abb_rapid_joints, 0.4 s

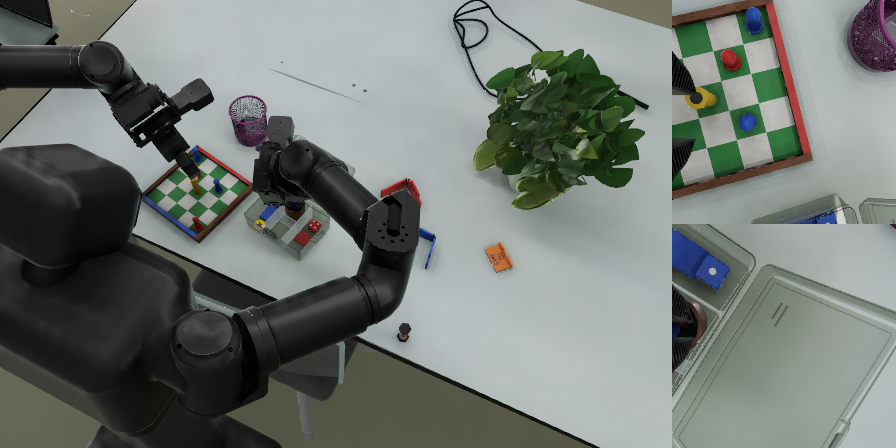R joints 100 -145 -88 -98 -134 41 -66, 471 -79 73, 34 2 -94, 35 -93 10, 10. L joints -94 50 -98 -107 144 55 57, 415 145 124, 18 -12 -98, -46 -89 2, 30. Camera -166 -492 1236, 46 23 -86, 44 -90 0
T_ROB_R: MoveAbsJ [99.6,-144.6,-88.2,-98.5,-133.6,41.2,-65.6], vmax, fine, tool0;
T_ROB_R: g_MoveTo 10.0;
T_ROB_L: MoveAbsJ [-93.9,50.2,-97.6,-107.0,143.8,55.1,57.3], vmax, fine, tool0;
T_ROB_L: g_MoveTo 29.6;

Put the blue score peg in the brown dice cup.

T_ROB_R: MoveAbsJ [100.0,-144.7,-88.2,-98.5,-133.3,41.1,-65.3], vmax, fine, tool0;
T_ROB_R: g_MoveTo 21.9;
T_ROB_L: g_MoveTo 29.4;
